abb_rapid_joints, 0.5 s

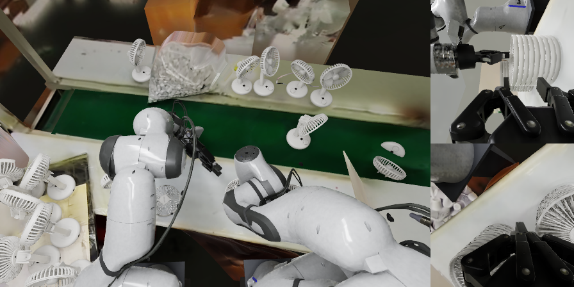R joints 21 -19 -7 -169 -14 131 73, 238 -175 107, -25 -22 -94, 70 63 -33, 0. L joints -8 57 6 -91 -53 66 67, 406 -26 93, -74 -68 0, 0 0 -100, 50. Camera 26 -1 1052, 47 -1 -88, -3 -100 0
T_ROB_R: MoveAbsJ [20.8,-19.3,-6.7,-169.1,-14.5,131.2,73.1], vmax, fine, tool0;
T_ROB_R: g_MoveTo 0.0;
T_ROB_L: MoveAbsJ [-8.0,57.0,5.8,-91.5,-53.3,65.6,66.7], vmax, fine, tool0;
T_ROB_L: g_MoveTo 49.7;

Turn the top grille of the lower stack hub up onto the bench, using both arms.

T_ROB_R: MoveAbsJ [22.1,-14.9,-5.2,-164.8,-12.3,131.0,73.8], vmax, fine, tool0;
T_ROB_L: g_MoveTo 49.6;
